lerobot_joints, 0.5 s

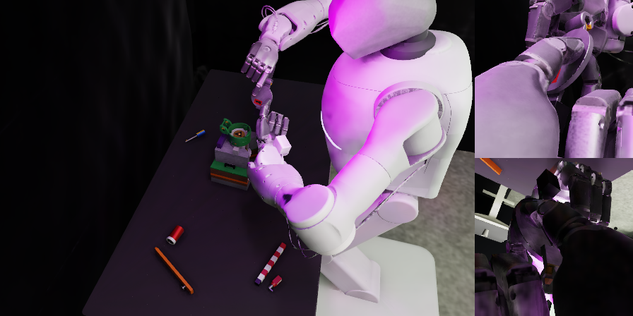R joints 88 -58 4 114 -119 -10 26, 380 -10 308, 23 52 -82, -25 -78 -57, 3, tips -42 -88 194, -42 -96 193, -28 -77 98, -6 -78 91, 12 -85 82. L joints 70 -52 -11 105 50 34 -18, 339 -1 308, 5 -53 85, -22 -83 -51, 4, tips -41 90 190, -42 101 190, -26 79 99, -6 81 93, 13 87 83. Camera 227 890 994, 16 -67 -72, -97 -22 0
{"right_j1.pos": 88.3, "right_j2.pos": -57.6, "right_j3.pos": 3.7, "right_j4.pos": 113.7, "right_j5.pos": -118.5, "right_j6.pos": -9.7, "right_j7.pos": 25.8, "right_grip.pos": 4, "right_thumb_x.pos": -42.3, "right_thumb_y.pos": -88.1, "right_thumb_z.pos": 194.1, "right_index_x.pos": -41.8, "right_index_y.pos": -96.5, "right_index_z.pos": 192.9, "right_middle_x.pos": -28.0, "right_middle_y.pos": -77.1, "right_middle_z.pos": 98.0, "right_ring_x.pos": -6.4, "right_ring_y.pos": -77.6, "right_ring_z.pos": 91.5, "right_little_x.pos": 12.3, "right_little_y.pos": -84.7, "right_little_z.pos": 81.7, "left_j1.pos": 69.5, "left_j2.pos": -52.3, "left_j3.pos": -11.2, "left_j4.pos": 104.9, "left_j5.pos": 50.4, "left_j6.pos": 34.1, "left_j7.pos": -18.1, "left_grip.pos": 4, "left_thumb_x.pos": -41.4, "left_thumb_y.pos": 90.0, "left_thumb_z.pos": 190.4, "left_index_x.pos": -41.7, "left_index_y.pos": 101.1, "left_index_z.pos": 190.0, "left_middle_x.pos": -26.3, "left_middle_y.pos": 79.3, "left_middle_z.pos": 99.1, "left_ring_x.pos": -6.1, "left_ring_y.pos": 81.5, "left_ring_z.pos": 93.5, "left_little_x.pos": 12.8, "left_little_y.pos": 86.6, "left_little_z.pos": 83.1}

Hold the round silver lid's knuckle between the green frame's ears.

{"right_j1.pos": 88.3, "right_j2.pos": -57.6, "right_j3.pos": 3.7, "right_j4.pos": 113.7, "right_j5.pos": -118.5, "right_j6.pos": -9.7, "right_j7.pos": 25.8, "right_grip.pos": 18, "right_thumb_x.pos": -45.5, "right_thumb_y.pos": -82.2, "right_thumb_z.pos": 197.3, "right_index_x.pos": -43.3, "right_index_y.pos": -101.4, "right_index_z.pos": 195.4, "right_middle_x.pos": -28.0, "right_middle_y.pos": -77.1, "right_middle_z.pos": 98.0, "right_ring_x.pos": -6.4, "right_ring_y.pos": -77.6, "right_ring_z.pos": 91.5, "right_little_x.pos": 12.3, "right_little_y.pos": -84.7, "right_little_z.pos": 81.7, "left_j1.pos": 69.5, "left_j2.pos": -52.3, "left_j3.pos": -11.2, "left_j4.pos": 104.9, "left_j5.pos": 50.4, "left_j6.pos": 34.3, "left_j7.pos": -18.0, "left_grip.pos": 0, "left_thumb_x.pos": -41.4, "left_thumb_y.pos": 90.0, "left_thumb_z.pos": 190.4, "left_index_x.pos": -41.7, "left_index_y.pos": 101.1, "left_index_z.pos": 190.0, "left_middle_x.pos": -26.3, "left_middle_y.pos": 79.3, "left_middle_z.pos": 99.1, "left_ring_x.pos": -6.1, "left_ring_y.pos": 81.5, "left_ring_z.pos": 93.5, "left_little_x.pos": 12.8, "left_little_y.pos": 86.6, "left_little_z.pos": 83.1}
